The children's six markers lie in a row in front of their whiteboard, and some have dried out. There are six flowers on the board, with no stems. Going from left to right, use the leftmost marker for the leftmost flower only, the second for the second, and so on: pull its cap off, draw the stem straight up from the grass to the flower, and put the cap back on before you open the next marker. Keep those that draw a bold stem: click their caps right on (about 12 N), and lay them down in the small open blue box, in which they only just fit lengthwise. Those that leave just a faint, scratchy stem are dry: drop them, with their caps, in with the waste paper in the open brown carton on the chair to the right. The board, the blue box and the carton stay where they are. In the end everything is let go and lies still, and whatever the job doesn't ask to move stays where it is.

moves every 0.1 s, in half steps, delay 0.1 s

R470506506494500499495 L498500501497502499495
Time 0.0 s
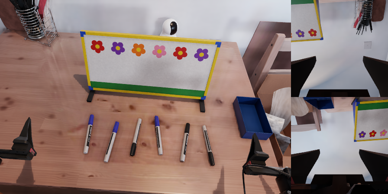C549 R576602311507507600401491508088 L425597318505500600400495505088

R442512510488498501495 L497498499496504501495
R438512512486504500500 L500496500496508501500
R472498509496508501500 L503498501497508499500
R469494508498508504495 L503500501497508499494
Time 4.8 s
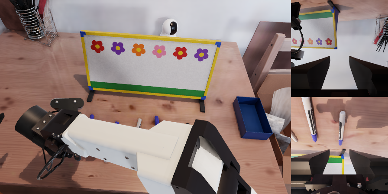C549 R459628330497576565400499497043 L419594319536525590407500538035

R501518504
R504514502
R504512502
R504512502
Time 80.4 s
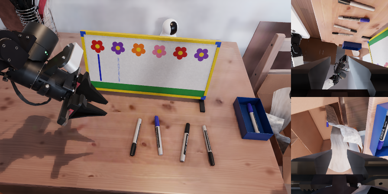C549 R627628343509593535404499529033 L479593322578563499493511599034

R453488498508500497500 L494500502
R455490497506502498500 L495500503502496499500
R444492492506502498500 L494500502503494498500
R427490491508500497500 L492498503503494498500
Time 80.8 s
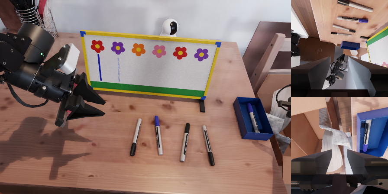C549 R615626341509592537404499527033 L478593322578563501490510599034

R453492498508502497500 L495498503
R455492497508502497500 L495500503502496499500
R444492492508502497500 L494500502502494499500
R427490491509500499500 L491498501502494499500
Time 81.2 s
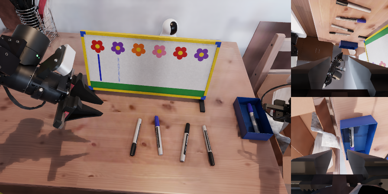C549 R603625338510591541403499526033 L477593322578562504488509599034

R455492497506502498500 L494500502
R455492497506502498505 L494500502502494499500
R443492490508502497505 L492500503502494499500
R428490490509500499500 L492498506503494498500
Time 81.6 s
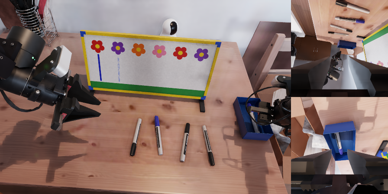C549 R592625336510590543403499524036 L476593321579561507485509598034

R455492497507502500500 L495500503
R455494497508504497500 L494500502502496499500
R441494491508504497500 L494500502502494499500
R428492490509502499500 L492500503502494499500
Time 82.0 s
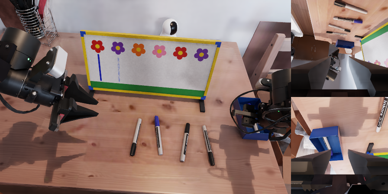C549 R580624334510588546403499523037 L474593322579561509482508598034

R456492496509504499500 L495498503
R456492496508504497500 L493500504502496499500
R442494493508502497500 L492500503503494498500
R430494489507502500500 L491500501503494498500
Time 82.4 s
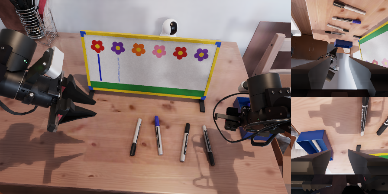C549 R568624332510587549402499521037 L473593322579560512480507598034

R455494494507504500500 L495498503
R455496494506504498500 L495498503502496499500
R444496492508504497500 L494498502502494499500
R431498490509502499500 L491498501502494499500
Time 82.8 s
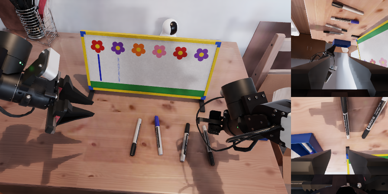C549 R557624330510585551402499520037 L472593322579559514478506597034

R456496496507504500500 L493500504
R455496497507506500500 L495500503502494499500
R442494496509504499500 L494500502503494498500
R430494492509502499500 L491500504503494498500
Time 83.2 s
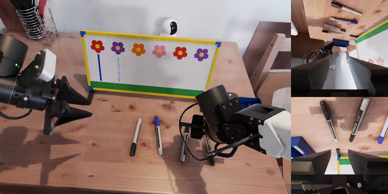C549 R545625328510584553402500519037 L471593321579559517475506597034

R456494496507504500500 L493500504
R455494497507506500500 L495498503502496499500
R443494494508504497500 L494498502502494499500
R428496490509502499500 L491498501502494499500
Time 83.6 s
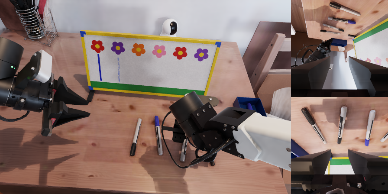C549 R534625326510583555402500518037 L469593321579558519473505596034

R456494496509504499500 L492498503
R455494497507504500500 L493500504502494499500
R443494494509504499500 L494500502503494498500
R428496490509502499500 L492498503503494498500
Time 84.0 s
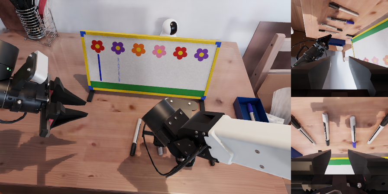C549 R522626324510581558401500517037 L468593321579557522470505595034

R455494494506504498500 L495498503
R456494496507504500500 L494500502502496499500
R448494494509504499500 L492500503502494499500
R440496492509502499500 L492498503503494498500
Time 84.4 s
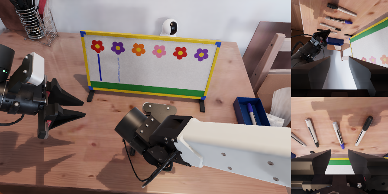C549 R511627322510580560401500517037 L467593321579557524467505594034

R455496494508502497500 L495498503
R466498499508502497500 L495498503
R474504501506502498500 L495498503502496499500
R479506502506502498500 L494500502
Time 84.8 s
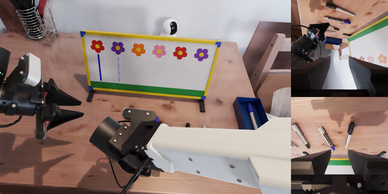C549 R501628320510578561401501516037 L466593321579556527465504594034

R482502502507504500500 L497500502
R483498504506504501500 L497500502
R486498504 L497498502502496499500
R489498502504502499500
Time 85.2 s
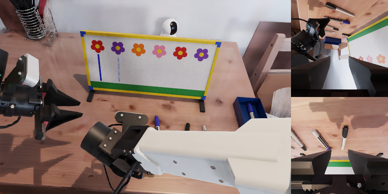C549 R497630320511578562401500516037 L465593321579555528464504593034

R488500501 L498498504
R489498502506502498500 L498500504
R495496503506502498500
R501494504
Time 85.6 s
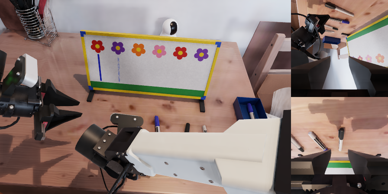C549 R495631320511578562401501516037 L465593321578555529464504593034

R501492504
R501492504
R501492504
R501492504
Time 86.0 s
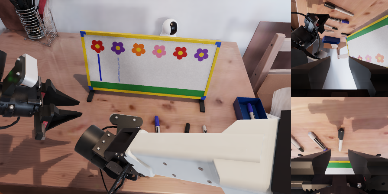C549 R495631320511577563401501516037 L465593321579555529463504593034

R502494503
hold
hold
hold
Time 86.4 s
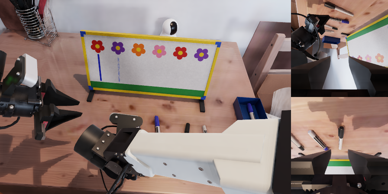C549 R495631320511576564401501517037 L465593321578555529463504593034

hold
R501520502
R499540503
R501554504
R500556507
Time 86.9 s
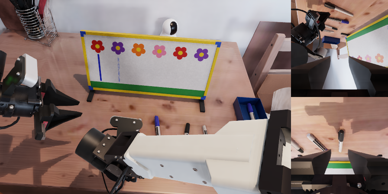C549 R495635321512576564401501517037 L465593322578555529463504593034

R500550507
R502544506
R501530504500498500494
R499520503500498500494
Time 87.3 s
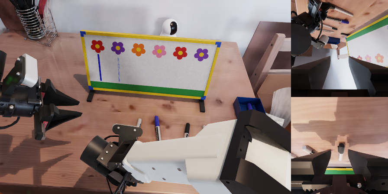C549 R495643321512576564401501517037 L465593322578555529463504593034

R500510500498498501492
R503506501498498501495
R502504499
R500504500
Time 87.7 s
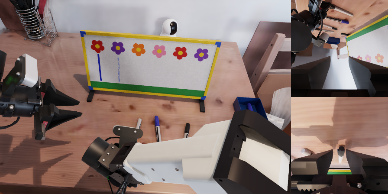C549 R495645322511576564401500517029 L465593322578555529463504593034

R500506500
R500506500
R501504497499500498472
R501504497499500498472
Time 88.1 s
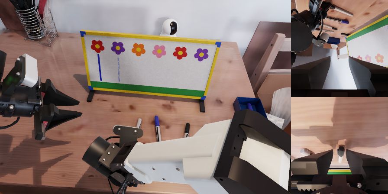C549 R495645322511576564401500517022 L465593322578555529463504593034

R501502497499500498485
R499502498499500498486
R499502498500500500486
R502474499501494502490 L507498500498504501500
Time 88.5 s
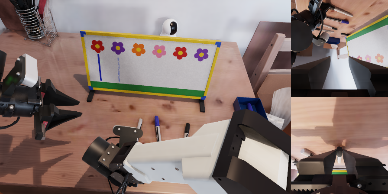C549 R495645322511576564401501516015 L465593322578555529463504593034

R502446499501490504490 L513498501498510504500
R506438501503480505490 L519500499498512504500
R513450501504472507490 L519502497496514505500
R514462503506462508490 L519500497495514503500
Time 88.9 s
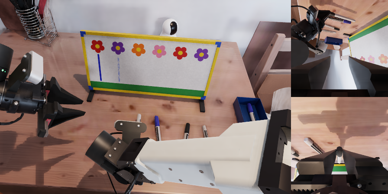C549 R497637321503576565400498508015 L467593322579557524468504595034

R508462504509458511490 L518500498495514503500
R506462506509456511490 L519500497495516503500
R507462503509456511490 L521500496495516503500
R508460504509454513490 L521500496495516503500
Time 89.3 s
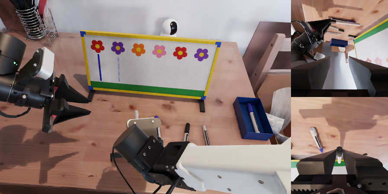C549 R500631320483574565402492483015 L470593323579559516476506597034

R508460502509454513490 L521498496495516503500
R508458502512454514490 L521500496495516503500
R507458500512454514490 L520500494495516503500
R507458500511454512490 L520500494495514503500
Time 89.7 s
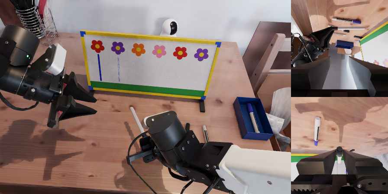C549 R504625320460570560411485457015 L474592323578562508484508598034

R508456497511454512490 L520500494494514502500
R509458496512452514490 L518500495495516503500
R511458495512452514490 L518500495495516503500
R512458492511452512490 L520500494495516503500
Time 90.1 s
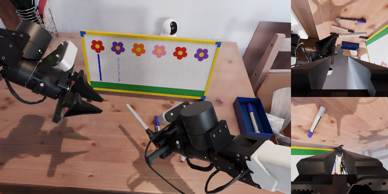C549 R507619320440564549426481435015 L477592323577563500492510599034

R512458492511452512490 L520500494492516503500
R512456492512452514490 L520500494492516503500
R512454492512452514490 L520502494493514504500
R511458491512454514490 L517500493495514503500
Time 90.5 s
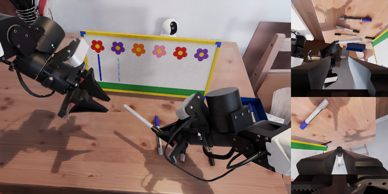C549 R511613319425558532448479417015 L481592324575565491501513599034

R509464492511460512490 L514502493495512503500
R508470490508468512490 L510502493495510503500
R503476493506480508490 L508502494494506502500
R501478494507482507490 L507502496496506501500
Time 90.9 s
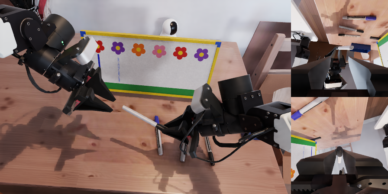C549 R513609318417552517468479408015 L483592324574566485507514599034

R502476496507480507490 L508502494496506501500
R505474497506480508490 L508502494497508502500
R506476494506480508490 L508500494497508502500
R506476494507480510490 L508502494497508502500
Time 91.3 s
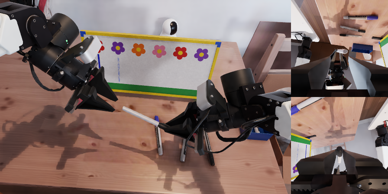C549 R514606318414551510477480405015 L485592324573566482510515598034

R501480494506486508490 L506502494496504501500
R499484496504492507490 L503502493
R497486499503496505490 L501502494
R497486499503496505490 L501502494
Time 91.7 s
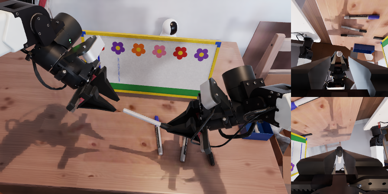C549 R515605317413549505484480403015 L485592324572567481512516598034

R497486499503496505490 L501502494
R497486499503498505490 L501502494
R498490501
R498494501
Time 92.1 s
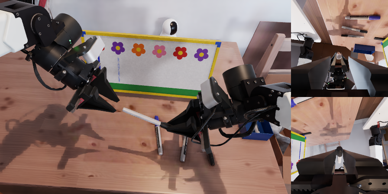C549 R515604317412548504485481403015 L485592323572567480512517598034

hold
hold
hold
hold
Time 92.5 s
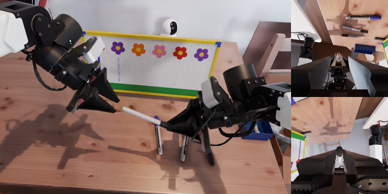C549 R515604317412547505485482403015 L485592323572566480512517598034

hold
R500500500499500503490 L515506497
L532510493
L539512493
L538514496
L535512498
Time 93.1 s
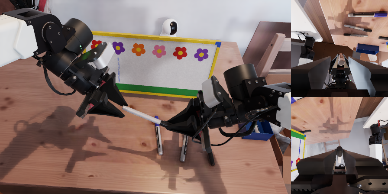C549 R515603317411546505486482403015 L491594321572566478514518597034

L532510501
L519508504502498503492
L510506508502498503492
L503504508504498502495
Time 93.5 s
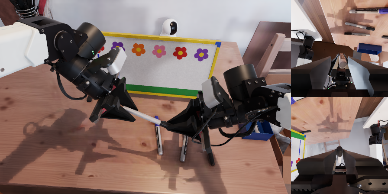C549 R515603317411546505485482403015 L496596320572566477514518597029

L502502506
L500500507503498501474
L499500506503498501474
L498498504501498502487
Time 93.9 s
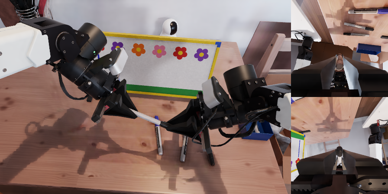C549 R515603317411546504486481403015 L497597320572566478514517598013

L499498503501498502489
L498500501501498502489
L498500501501498502489
R508508502501502497490 L492500506
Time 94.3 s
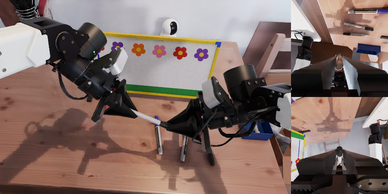C549 R515603317411545504486481403015 L497596320572566479513517598012

R517516503498504494490 L487500509502498503490
R519520504499506491490 L482500509502496506490
R524526503497508488490 L481502511502496506490
R526530507496508486490 L476506511500494507490
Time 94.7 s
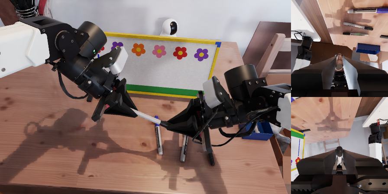C549 R515603317411545504486482403015 L497596320572566479513517598012

R531534506494510484490 L473506513501494509490
R533538507493512483490 L471506514501494509490
R536542507494512480490 L469506515501492509490
R522524500495506489490 L477502508503496505490
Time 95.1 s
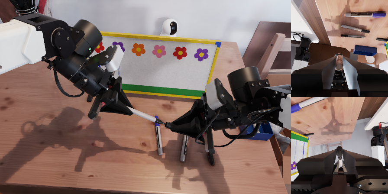C549 R519607318414550508481481404015 L493596323570569481509517598012

R514508493 L485494503
R518502488501494504490 L479488502501504497490
R519496482502490511490 L476484499498506494490
R507486481504488514490 L484484494497506492490
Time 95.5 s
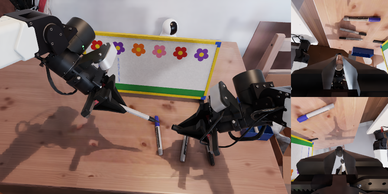C549 R523609318415552508479481404015 L490595323570570482509516598012

R497482481504490514490 L496488491497506492490
R494486487502492511490 L502506506502492489490
R494492492499496506490 L498522523507476486490
R496496493 L498530537513464484490
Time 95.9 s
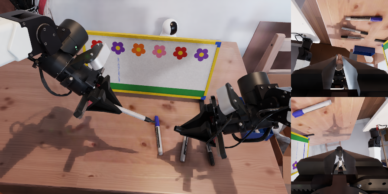C549 R523607316412547506484483403015 L488596323572567483507517598012

R495494496 L503526544515462483490
R495494496 L502526547516462484490
R495496496498498501490 L501528548514460486490
R495494496 L498526547516460484490
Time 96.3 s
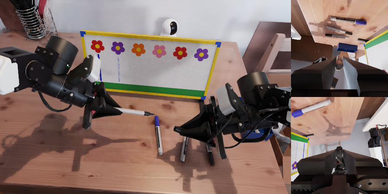C549 R523607316412547505485482403015 L487604328579561505485510598012

R496496498 L496524548516460484490
R497498499499498498490 L497522550517460486490
L499522549517460486490
R497500499 L497526550519460485490
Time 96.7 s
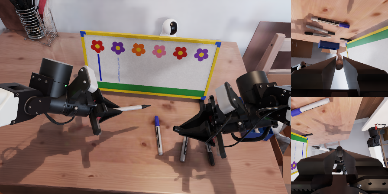C549 R522606315412547504486481403015 L486611334579554530462505592012

L495530554519460485490
L493534558519460485490
L494534559519460485490
R498500501502500496490 L494530557519464485490
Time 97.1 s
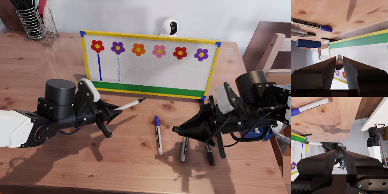C549 R522606315412547504486481403015 L485621342572546552441501581012

L494522549517468486490
L493514540514474488490
L495502525511484491490
R498500501 L496502519510486493490
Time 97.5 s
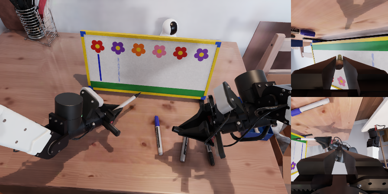C549 R522606315412548504486482403015 L484628349564538567427501569012

L496506519508486494490
L494510521507486496490
L495504518507488496490
L498502516508490494490
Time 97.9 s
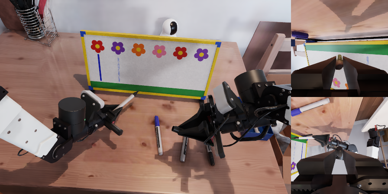C549 R522606315412548504486482403015 L483630352560535572423501564012

L498502516508490494490
L496502515507490496490
L496500515507490496490
L497498509506494498490
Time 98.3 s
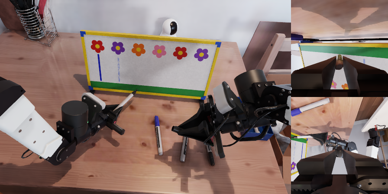C549 R522606315412548504486482403015 L483632354557532576420501560012

L499496506504496499490
L498494504
L498494504
L499494503
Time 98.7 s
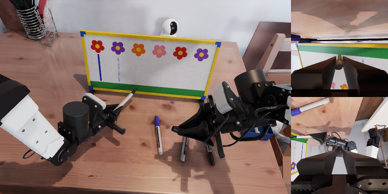C549 R522606315412548504486482403015 L483633355556532577419501558012

L498494504
L499496503
hold
hold
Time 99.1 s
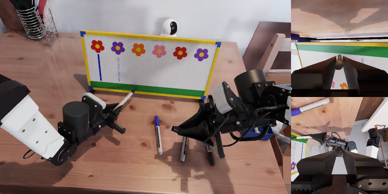C549 R522606315412548504486482403015 L483632355555531578418501558012

hold
hold
L501510512
L502520525
L499518524
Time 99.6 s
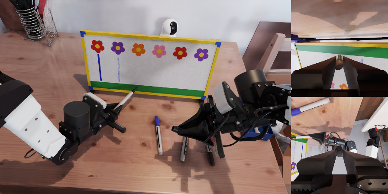C549 R522606315412548504486482403015 L483633357555530578418501557012

L501510519
L502490513
L498472516
L496446519
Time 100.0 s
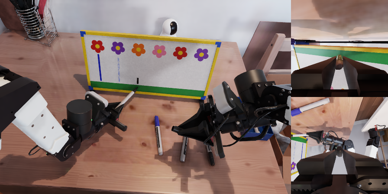C549 R522606315412548504486482403015 L484635359556531577419501559012

L495424525
L493442522
L493448519
L492438520
